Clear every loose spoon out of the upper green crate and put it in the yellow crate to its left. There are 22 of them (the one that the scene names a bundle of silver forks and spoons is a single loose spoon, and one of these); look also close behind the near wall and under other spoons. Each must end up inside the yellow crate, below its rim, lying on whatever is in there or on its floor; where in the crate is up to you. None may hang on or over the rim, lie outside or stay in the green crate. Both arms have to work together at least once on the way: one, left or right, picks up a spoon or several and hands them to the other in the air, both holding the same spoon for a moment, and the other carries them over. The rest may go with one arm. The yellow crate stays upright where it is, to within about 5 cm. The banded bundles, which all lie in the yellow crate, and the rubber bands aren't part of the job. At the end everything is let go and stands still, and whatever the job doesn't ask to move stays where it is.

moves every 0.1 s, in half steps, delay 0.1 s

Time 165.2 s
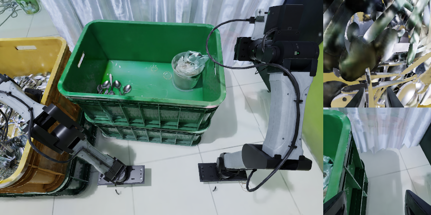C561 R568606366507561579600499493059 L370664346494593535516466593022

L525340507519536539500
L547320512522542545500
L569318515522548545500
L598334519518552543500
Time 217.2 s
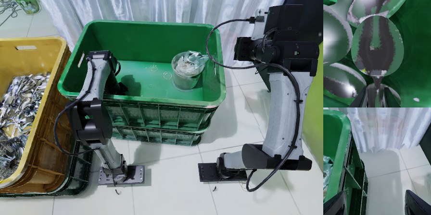C561 R568606366507561579600499493059 L451674347510598481578504563017

L507518491486502498482
L507518491486502498482
L505516491488502500500
L505512493490502501500
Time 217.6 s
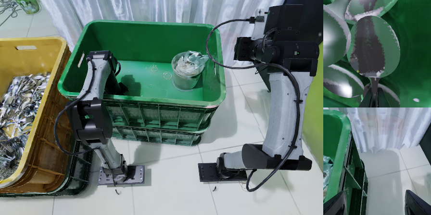C561 R568606366507561579600499493059 L451674347511597481578504563004

L511510493492502501500
L517506496494502501496
L530504500494500501496
L540502503495500503496
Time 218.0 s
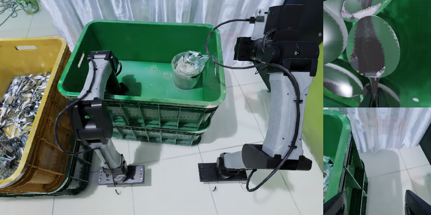C561 R568606366507561579600499493059 L452674347510598480578505562004

L547500508
L551498513497498504496
L546498514499498504496
L541496514
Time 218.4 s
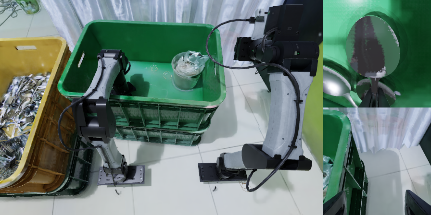C561 R568606366507561579600499493059 L460674348507598479579507560004

L535488511504496503496
L529482512508494501496
L535464513514496500496
L540450518521496497496
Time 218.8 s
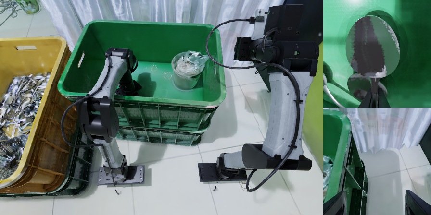C561 R568606366507561579600499493059 L465673350506598481579507561004

L549422523533496494496
L552402521540496491496
L546388516544496488496
L537384511544496486496
